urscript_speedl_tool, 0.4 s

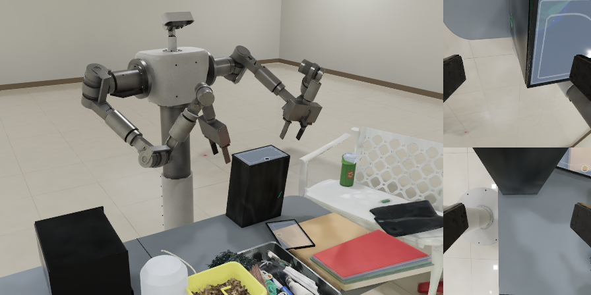R -1 674 1746, 23 95 21, 51 7 -86, 92. L 314 641 1908, -33 93 14, -83 -22 -51, 91. Camera 1020, 0 34 94, 100 0 0

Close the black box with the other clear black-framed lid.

speedl(in_tool([-0.010, 0.000, -0.009, 0.00, 0.00, 0.00]), a=5) # right
rq_move(5) # right
speedl(in_tool([0.003, -0.016, -0.007, 0.00, 0.00, 0.00]), a=5) # left
rq_move(6) # left
